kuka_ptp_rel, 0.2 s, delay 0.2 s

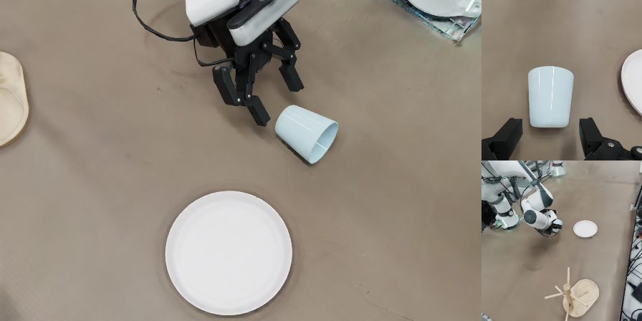R joints -14 17 -1 -133 44 124 -145, 455 8 67, -7 62 -78, 99 11 0, 64. Camera 760 255 636, -30 -34 -89, -74 67 -1

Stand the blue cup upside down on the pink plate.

PTP_REL {A1 0.56, A2 1.47, A3 0.79, A4 -0.65, A5 1.82, A6 2.09, A7 -1.17}
GRIP(63.4)
